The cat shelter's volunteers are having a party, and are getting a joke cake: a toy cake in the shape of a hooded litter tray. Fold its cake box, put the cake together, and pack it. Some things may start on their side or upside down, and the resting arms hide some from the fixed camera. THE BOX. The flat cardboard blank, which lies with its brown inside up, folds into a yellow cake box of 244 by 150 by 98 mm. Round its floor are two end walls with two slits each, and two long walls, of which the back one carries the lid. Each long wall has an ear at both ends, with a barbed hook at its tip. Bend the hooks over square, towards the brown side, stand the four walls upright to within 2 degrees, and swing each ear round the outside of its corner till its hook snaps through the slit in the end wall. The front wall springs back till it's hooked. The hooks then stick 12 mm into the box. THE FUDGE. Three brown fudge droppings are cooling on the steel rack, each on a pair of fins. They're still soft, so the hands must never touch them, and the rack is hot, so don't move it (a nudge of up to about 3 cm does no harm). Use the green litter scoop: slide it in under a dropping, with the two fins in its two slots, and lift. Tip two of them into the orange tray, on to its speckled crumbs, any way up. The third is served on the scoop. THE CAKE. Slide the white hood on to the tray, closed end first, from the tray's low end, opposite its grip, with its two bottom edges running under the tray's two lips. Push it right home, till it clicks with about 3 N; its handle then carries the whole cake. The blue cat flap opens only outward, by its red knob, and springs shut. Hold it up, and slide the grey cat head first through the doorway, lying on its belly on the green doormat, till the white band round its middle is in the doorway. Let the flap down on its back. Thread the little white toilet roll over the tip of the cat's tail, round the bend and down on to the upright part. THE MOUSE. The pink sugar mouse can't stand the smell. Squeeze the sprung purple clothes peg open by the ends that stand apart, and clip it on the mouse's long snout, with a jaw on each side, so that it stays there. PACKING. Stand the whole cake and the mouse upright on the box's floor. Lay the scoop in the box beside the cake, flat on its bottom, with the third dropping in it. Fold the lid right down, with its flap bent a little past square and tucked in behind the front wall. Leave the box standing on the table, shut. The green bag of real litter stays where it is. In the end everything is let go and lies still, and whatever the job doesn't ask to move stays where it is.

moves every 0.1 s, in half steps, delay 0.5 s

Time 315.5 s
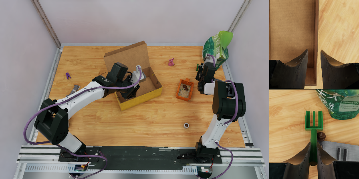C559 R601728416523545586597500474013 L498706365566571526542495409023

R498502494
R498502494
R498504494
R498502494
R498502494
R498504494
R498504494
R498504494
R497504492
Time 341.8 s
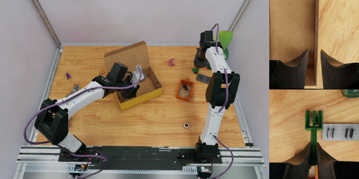C559 R592717417516590540593500464013 L498706365566571526542495409023

R502492504
R502492504
R502494504
R502494504
R502494504
R502494504
R502492504
R502494504
R502494504
R502492504
R502494504
R502494504
R500492502
R500492500500498500490
R498490496498496500490
R497488492496494500490
R497486488494490500490
R495484486494488500490
R493484484494484500490
R493484482494482500490
R493484480496478502490
R493486480496476502490
R493488478496476502490
R494496476494476502490
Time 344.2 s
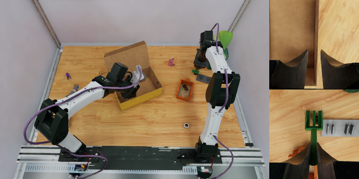C559 R592717415515592537594499465013 L498706365566571526542495409023

R496504476492480499490
R497508478492480499490
R497508478492480499490
R497506480494482502490
R499504482494484502490
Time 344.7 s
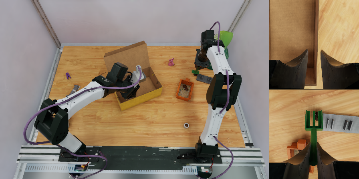C559 R591713411511593536596499473013 L498706365566571526542495409023

R499504484496486502490
R499504488496488502490
R501506490496490500490
R500506494498492500490
R500506496498494500490
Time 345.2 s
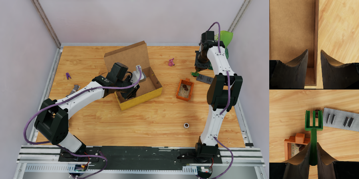C559 R590713408508594533598498481013 L498706365566571526542495409023

R502506496498494500490
R502504498498494500490
R502506496
R502504498
R502504498
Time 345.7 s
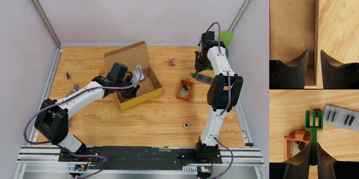C559 R589713407507595532599498484013 L498706365566571526542495409023

R504504498
R504504498
R504504500
R502504500
R502504500
R502504500
R502506498500492500490
R502506496500490500490
R501508492500486502490
R499508490500484502490
R499508490502480502490
R499506492502478502490
R500506494504478502490
R502506496504478502490
R504506496502478502490
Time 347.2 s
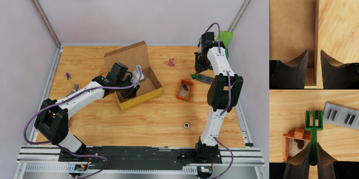C559 R589714405505595531599498487013 L498706365566571526542495409023

R506504498502478502490
R508502501502478502490
R510502497500478502490
R512502495500478502490
R513502491498478502490
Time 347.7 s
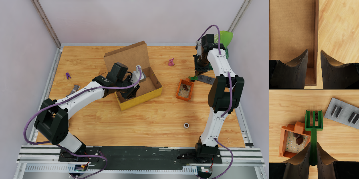C559 R588715402501596529600500499013 L498706365566571526542495409023

R513502489498478500490
R513502487496478500490
R515502485496478502490
R515502483496478502490
R519502483498478502490
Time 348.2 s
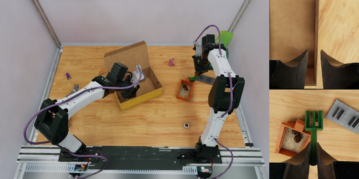C559 R588715401497596529600500510013 L498706365566571526542495409023

R519500483498478502490
R517502481498478502490
R517504481496480502490
R517506479496482502490
R518508477496484504490
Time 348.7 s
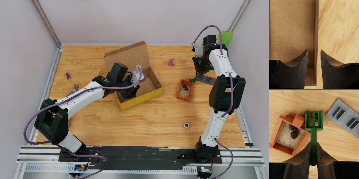C559 R589715400495596527598500521013 L498706365566571526542495409023

R520506475496488504490
R522508473496490504490
R522508475496492504490
R520510475496492504490
R515508481498494504490
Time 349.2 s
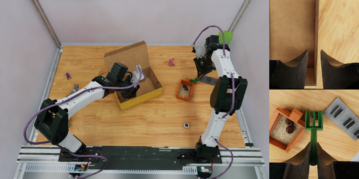C559 R591714398492596526595499532013 L498706365566571526542495409023

R515508481498494504490
R515506483498494504490
R515506485500496504490
R513508487
R509508489
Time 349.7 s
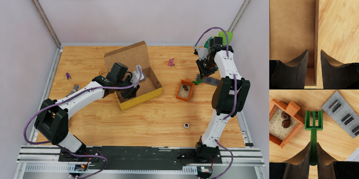C559 R595714395491596525593499536013 L498706365566571526542495409023

R506508494
R506508496
R506508496
R506508498
R506506498
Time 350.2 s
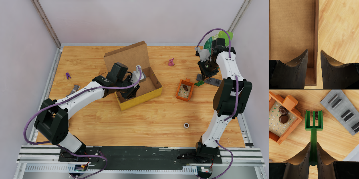C559 R596714393491597524593499537013 L498706365566571526542495409023

R506506498
R502504500
R502504500
R502504502
R502504502
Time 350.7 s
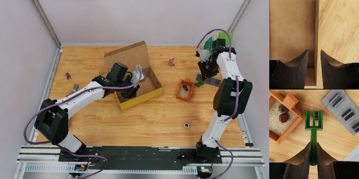C559 R596714392490597524593500537013 L498706365566571526542495409023

R502504502
R502504502
R502504502
R502504502
R504504502
R502502502
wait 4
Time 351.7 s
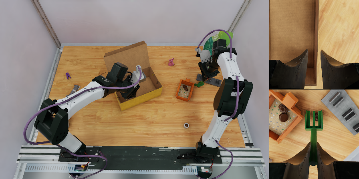C559 R597714392489597524593501538013 L498706365566571526542495409023

R500498504498498500490
R500496506
R499490510496500498490
R499486514494500498490
R499480514492504497490
R499486510488506497490
R496492496484514497490
R495492486484520499490
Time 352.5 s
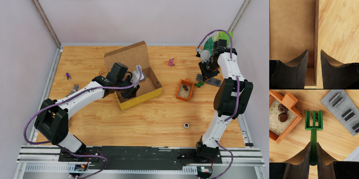C559 R597714392489596524592501538013 L498706365566571526542495409023

R493496478484530499490
R494498476484538499490
R490498475486544497490
R490498475488546497490
R488498473490548497490
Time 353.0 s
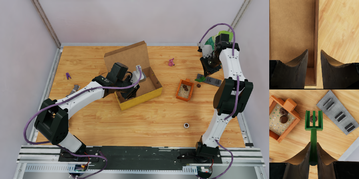C559 R598708395490596527593500536013 L498706365566571526542495409023

R484496469490548497490
R484496469490550495490
R486496471492550495490
R486498471490550495490
R488500471490550495490
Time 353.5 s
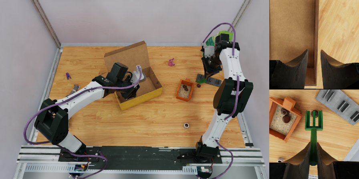C559 R597708392494597523598502518013 L498706365566571526542495409023

R489504477492546495490
R489510477490544495490
R491518483490536495490
R493522491492528495490
R494520496492520493490
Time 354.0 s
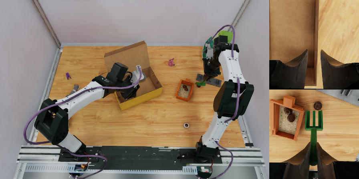C559 R595707388498598521600503492013 L498706365566571526542495409023

R496520500494514494490
R498520506496512494490
R500522506496510494490
R502526506496508494490
R501526508494506494490
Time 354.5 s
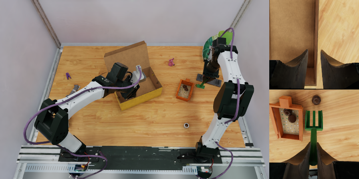C559 R593709385501599517596503472013 L498706365566571526542495409023

R501526508494506494490
R503526508494506494490
R502526506494504494490
R502526504492504493490
R502526502492504493490
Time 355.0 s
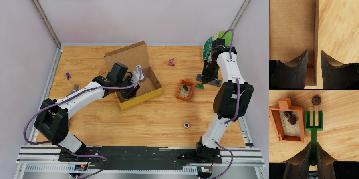C559 R593710385502598518595504469013 L498706365566571526542495409023

R502524500490504493490
R502524500490504493490
R502524500490504493490
R502524500490504493490
R502524500490504493490
